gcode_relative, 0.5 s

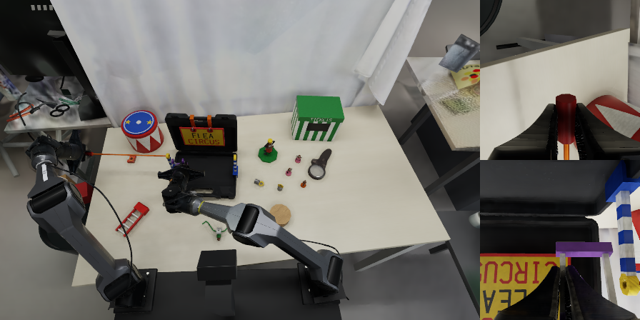R 404 156 128, 87 0 -49, 0 100 0, 4. L 468 538 138, 50 -4 -87, 87 -7 50, 15. Camera -112 -33 950, 54 -3 -84, -5 -100 0

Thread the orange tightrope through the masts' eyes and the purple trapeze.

T1 G91 G1 X11.6 Y-2.3 Z-6.6 A0.0 B0.3 C-1.3 S0.0
T2 G91 G1 X-0.2 Y-8.1 Z-0.2 A0.0 B0.0 C0.0 S0.0
